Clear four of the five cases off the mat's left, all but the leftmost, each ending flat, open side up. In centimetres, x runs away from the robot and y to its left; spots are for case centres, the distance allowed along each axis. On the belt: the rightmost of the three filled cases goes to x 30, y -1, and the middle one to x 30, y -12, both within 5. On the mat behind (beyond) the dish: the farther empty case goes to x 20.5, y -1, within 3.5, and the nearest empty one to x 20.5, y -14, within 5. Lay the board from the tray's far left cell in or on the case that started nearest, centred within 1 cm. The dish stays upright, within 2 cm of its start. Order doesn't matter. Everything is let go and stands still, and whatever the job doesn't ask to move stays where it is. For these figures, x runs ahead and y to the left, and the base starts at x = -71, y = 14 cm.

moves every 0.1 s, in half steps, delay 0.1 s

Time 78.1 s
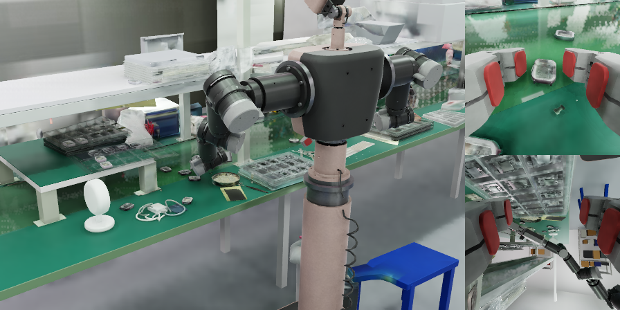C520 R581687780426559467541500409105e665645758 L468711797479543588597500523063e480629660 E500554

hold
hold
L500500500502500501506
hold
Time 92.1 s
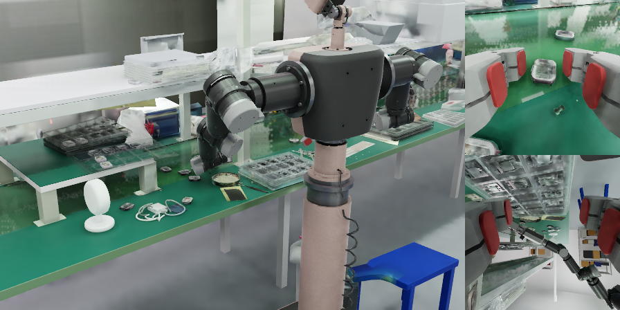C520 R581687780426559467541501409105e665645758 L468711797479542588597500523059e481629661 E500554

hold
hold
hold
hold
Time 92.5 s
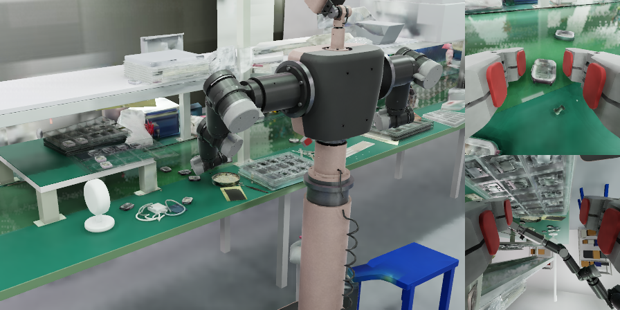C520 R581687780426559467541501409105e665645758 L468711797479542588597500523060e481629661 E500554

hold
hold
hold
hold
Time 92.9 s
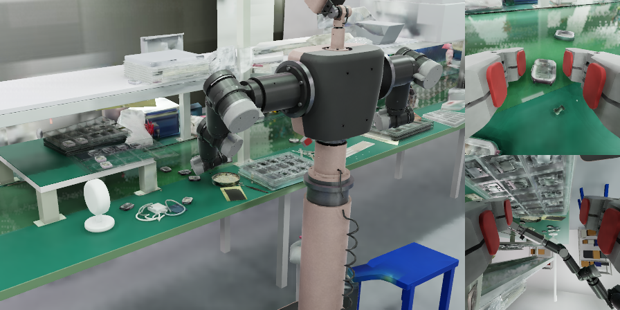C520 R581687780426559467541501409105e665645758 L468711797479542588597500523062e481629661 E500554

hold
hold
hold
hold
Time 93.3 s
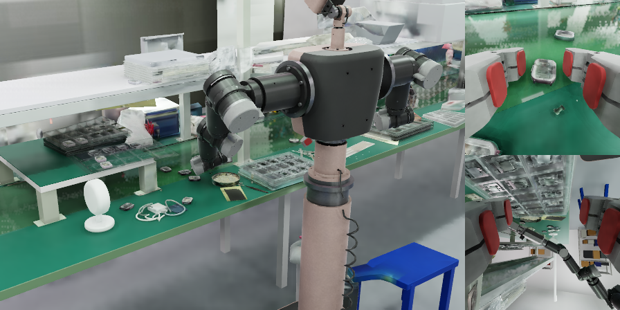C520 R581687780426559467541501409105e665645758 L468711797479542588597500523062e481629661 E500554

hold
hold
hold
hold
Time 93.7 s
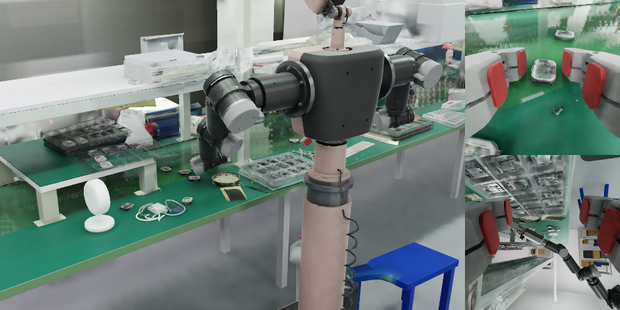C520 R581687780426559467541501409105e665645758 L468711797479542588597500523063e480631660 E500554

L501476488500500500494
L502450477500500500493
L484446425e485638342
L480454376500498497505e484630319
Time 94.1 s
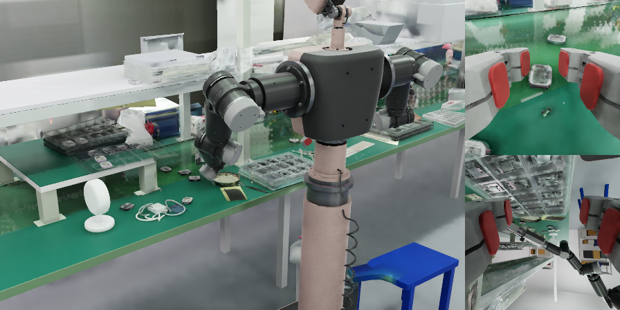C520 R581687780426559467541501409105e665645758 L472705796480541589598501522055e478641647 E500554

L488466334e482612301
L492490303495500497500e481586295
L501492305e483552306
L505500323e492524328
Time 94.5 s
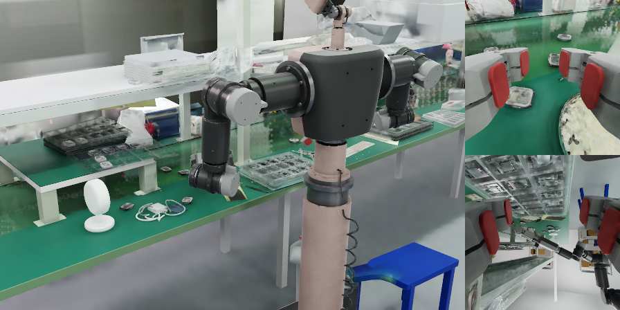C520 R581687780426559468541501409105e665645758 L469699764479542588597500523052e474655616 E500554

L499504350497504498505
L492504359494510498500
L477510363487522501500
L466516368483530500500e385386386
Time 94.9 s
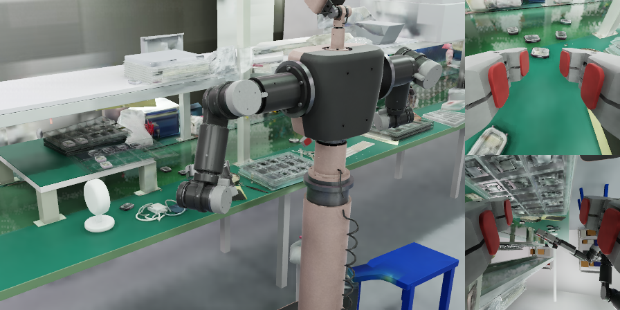C520 R581687780426559467541501409105e665645758 L467700733487546588599500514052e463648586 E500554

L460522383478538499500
L453524397477542501500
L459518426483534503500
L465508453489522502500
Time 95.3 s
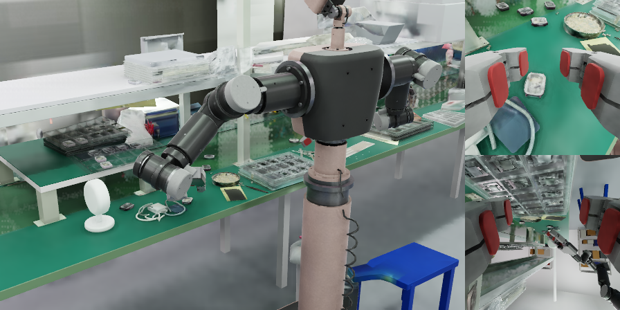C520 R581687780426559467541501409105e665645758 L458704712511558581599500487052e444625572 E500554

L477506477493510503500
L492502494
hold
hold
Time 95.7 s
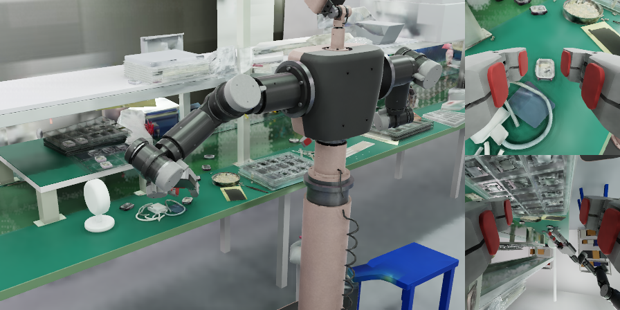C520 R581687780426559467541501409105e665645758 L456704709514561578598500483053e441618572 E500554

hold
hold
hold
hold
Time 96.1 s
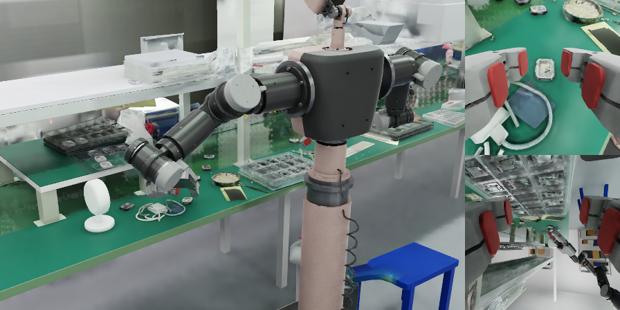C520 R581687780426559467541501409105e665645758 L456704709514561578598500483056e441618572 E500554

hold
hold
hold
hold
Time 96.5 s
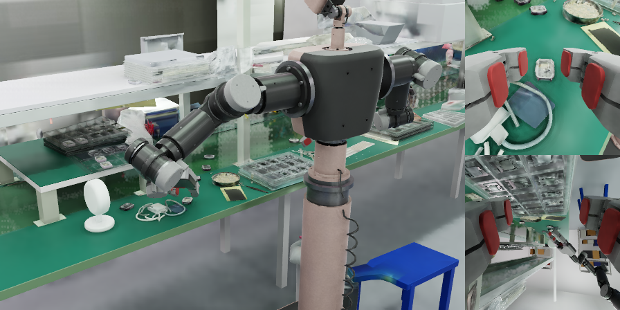C520 R581687780426559467541501409105e665645758 L456704709514561578598500483056e441618572 E500554

hold
hold
hold
hold
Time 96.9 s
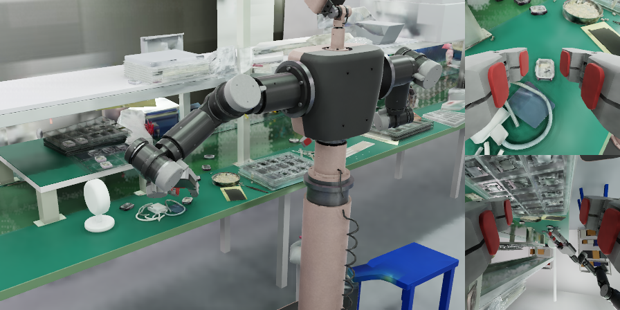C520 R581687780426559467541501409105e665645758 L456704709514561578598500483057e441618572 E500554

hold
hold
hold
L500502500500500500505
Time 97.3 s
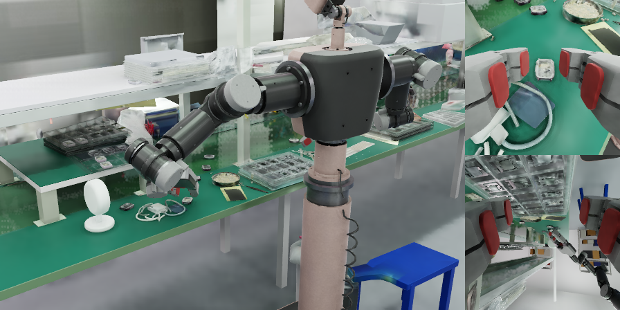C520 R581687780426559467541501409105e665645758 L456704709514561578598500483056e441618572 E500554

hold
hold
hold
hold
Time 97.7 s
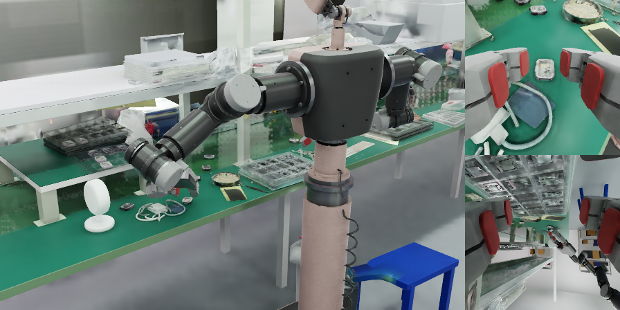C520 R581687780426559467541501409105e665645758 L456704709514561578598500483052e441618572 E500554

hold
hold
hold
hold
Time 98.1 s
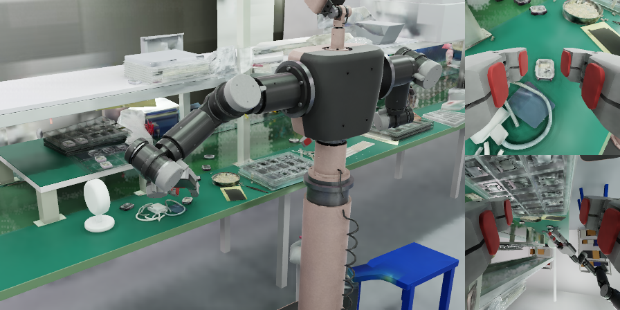C520 R581687780426559467541501409105e665645758 L456704709514561578598500483054e441618572 E500554

hold
hold
hold
hold
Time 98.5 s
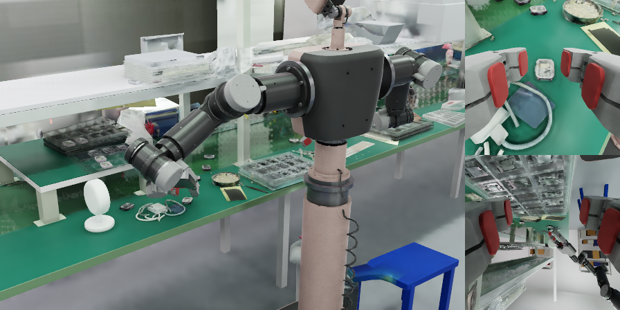C520 R581687780426559467541501409105e665645758 L456704709514561578598500483056e441618572 E500554

hold
hold
hold
hold
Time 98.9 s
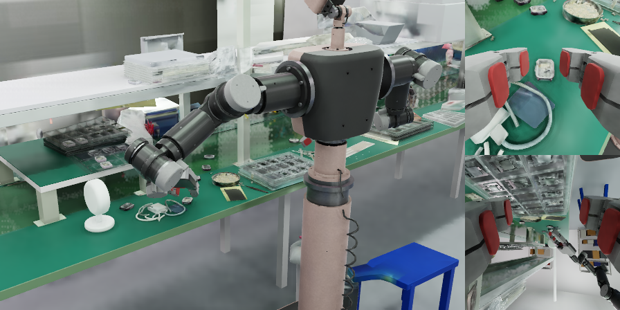C520 R581687780426559467541501409105e665645758 L456704709514561578598500483057e441618572 E500554

hold
hold
hold
L500500500500500500505
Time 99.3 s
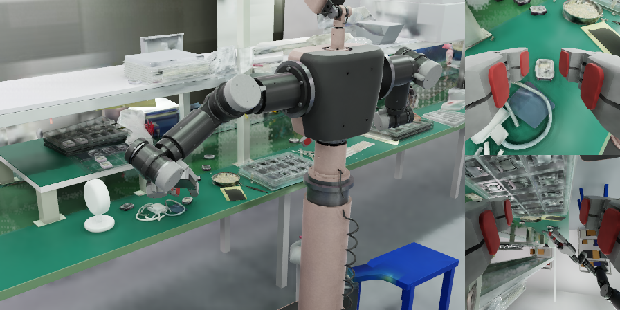C520 R581687780426559467541501409105e665645758 L456704709514561578598500483055e441618572 E500554

hold
hold
hold
hold
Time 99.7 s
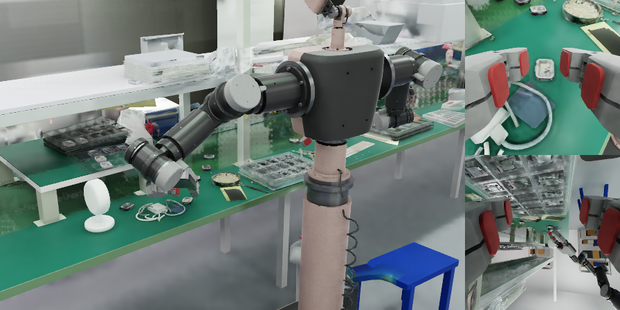C520 R581687780426559467541501409105e665645758 L456704709514561578598500483051e441618572 E500554

L500500500500500500505
hold
hold
hold
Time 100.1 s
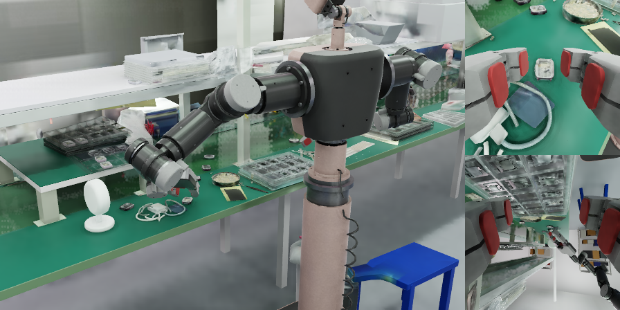C520 R581687780426559467541501409105e665645758 L456704709514561578598499483052e441618572 E500554

hold
hold
hold
hold
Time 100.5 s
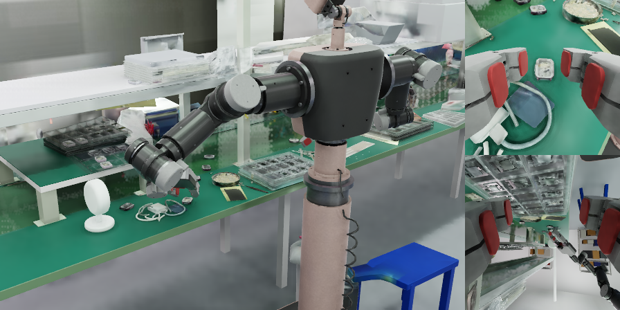C520 R581687780426559467541501409105e665645758 L456705709514561578598499483053e441618572 E500554

hold
hold
hold
hold
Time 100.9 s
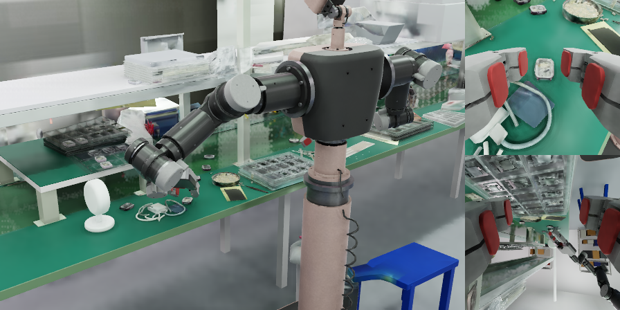C520 R581687780426559467541501409105e665645758 L456705708514561578598499483056e441618572 E500554

hold
hold
hold
hold
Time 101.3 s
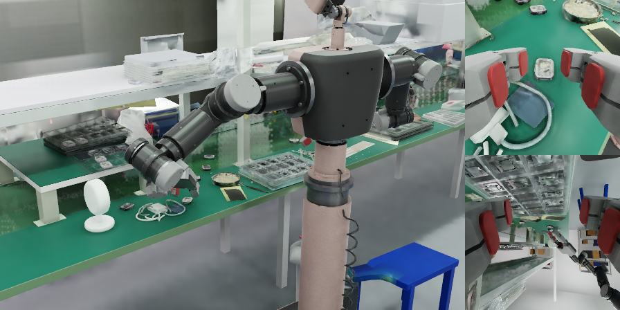C520 R581687780426559467541501409105e665645758 L456705708514561578598499483057e441618572 E500554

hold
hold
hold
hold
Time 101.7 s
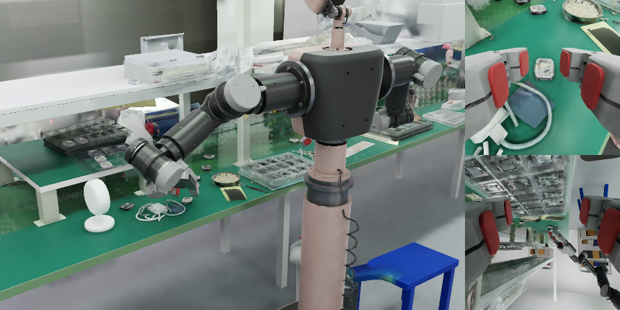C520 R581687780426559467541501409105e665645758 L456705708514561578598499483057e441618572 E500554

hold
hold
hold
L500500500500500500505
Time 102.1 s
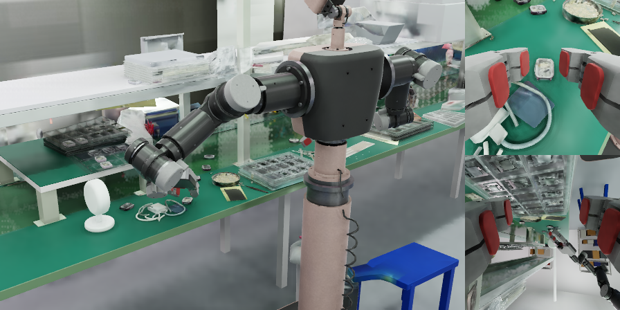C520 R581687780426559467541501409105e665645758 L456705708514561578598499483054e441618572 E500554

hold
hold
hold
hold
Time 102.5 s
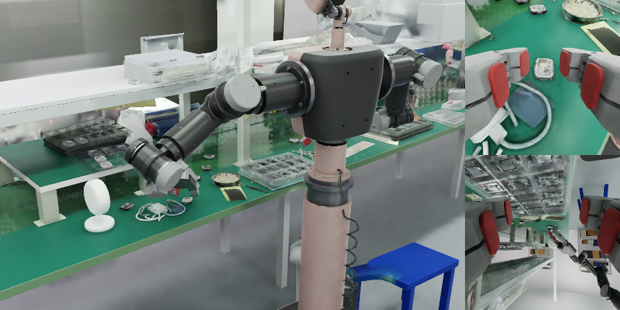C520 R581687780426559467541501409105e665645758 L456705708514561578598499483053e441618572 E500554

hold
hold
L503508510500500500495
L508518520
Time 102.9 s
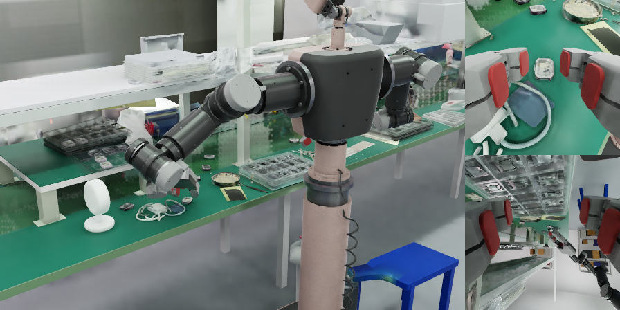C520 R581687780426559467541501409105e665645758 L457705709515561578598499482044e441619573 E500554

L508518520502500501505
L506516516
L503516510
L501514506
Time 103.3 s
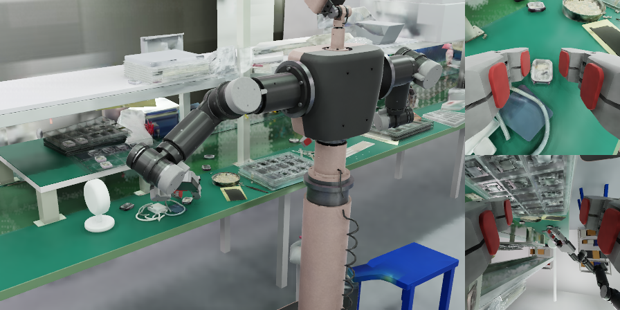C520 R581687780426559467541501409105e665645758 L458709712514560579599499483047e441623575 E500554

L500512503
L500508503
L500504503500500500481
L499502502500500500480
